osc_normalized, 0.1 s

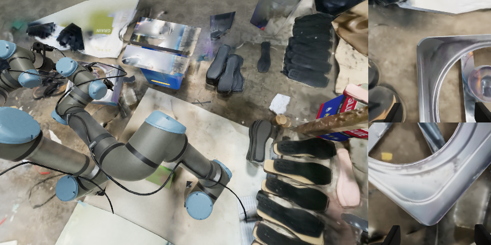R 506 277 148, 8 6 -100, 65 -76 0, 87. L 632 551 158, 29 -1 -96, -6 -100 0, 87. Camera 190 -261 980, 22 8 -97, 11 -99 -5

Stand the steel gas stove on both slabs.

[-0.003, 0.008, -0.011, -0.001, -0.004, 0.007, -0.99, 0.001, 0.009, -0.012, 0.000, 0.000, 0.000, -0.99]
